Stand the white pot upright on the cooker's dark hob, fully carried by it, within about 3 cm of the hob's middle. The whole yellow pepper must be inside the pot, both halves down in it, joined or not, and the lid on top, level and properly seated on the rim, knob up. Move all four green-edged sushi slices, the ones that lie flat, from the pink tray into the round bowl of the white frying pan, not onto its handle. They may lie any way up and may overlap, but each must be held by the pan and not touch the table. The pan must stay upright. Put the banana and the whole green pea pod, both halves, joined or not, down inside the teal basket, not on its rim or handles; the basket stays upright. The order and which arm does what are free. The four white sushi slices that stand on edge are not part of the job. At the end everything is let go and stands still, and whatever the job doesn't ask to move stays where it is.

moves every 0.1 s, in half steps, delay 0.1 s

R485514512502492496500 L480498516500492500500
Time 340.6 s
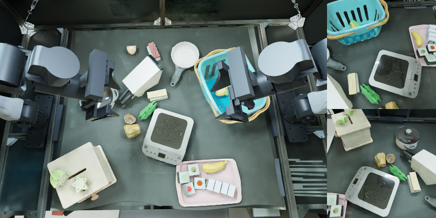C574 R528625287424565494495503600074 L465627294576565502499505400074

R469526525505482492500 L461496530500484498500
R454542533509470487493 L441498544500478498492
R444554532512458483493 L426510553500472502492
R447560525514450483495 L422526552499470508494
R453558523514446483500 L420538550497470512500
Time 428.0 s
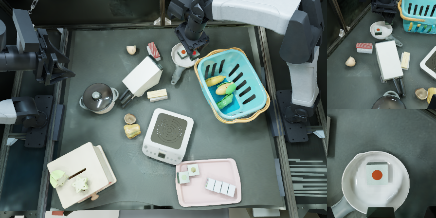C574 R524672353494599515588499548033 L428627320571559538545503411047

R480560518
R480550516
R480544518501498506490
R480536516501498506490
R482536516
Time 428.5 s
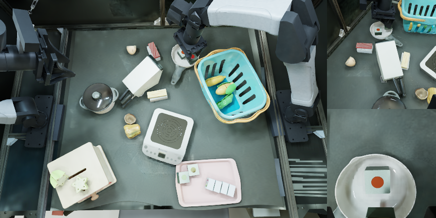C574 R523679353494599514587498548033 L428627320571559538545503411047

R484538514
R486542515
R487542513
R484538514
R484534514
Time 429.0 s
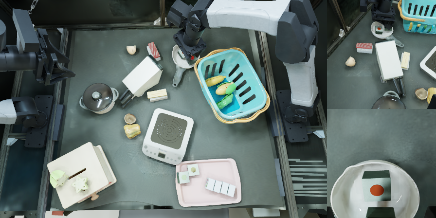C574 R523681353493599515587499549033 L428627320571559538545503411047

R486528515
R487526513
R487524513
R487524513
R489520511
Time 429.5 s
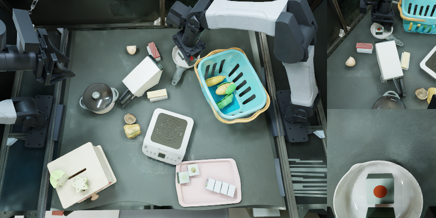C574 R522683354493599515587499549033 L428627320571559538545503411047

R491510511
R493498509
R495494506
R494494503
R494494503
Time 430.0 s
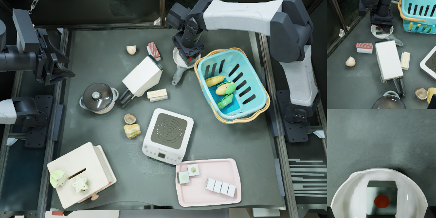C574 R522686355492599514587500549033 L428627320571559538545503411047

R496496502
hold
hold
hold
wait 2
R502502498500500498515
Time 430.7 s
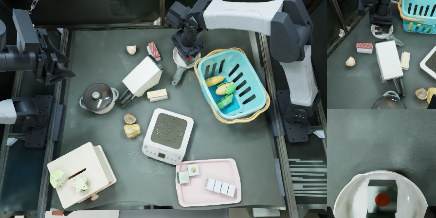C574 R521685355491599515587500549033 L428627320571559538545503411047

R502502498500500498515
R502502498500500498512
hold
hold
hold
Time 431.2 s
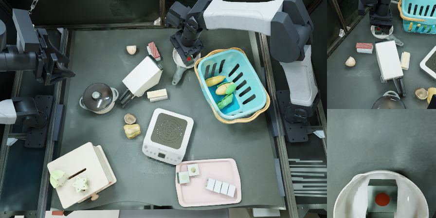C574 R521685355491599515587500549046 L428627320571559538545503411047

R502490498
R502478498
R504452498498498500500
R502428498500496500500
R507408495498488500500
R513396489498480498500
R520388484498476498500
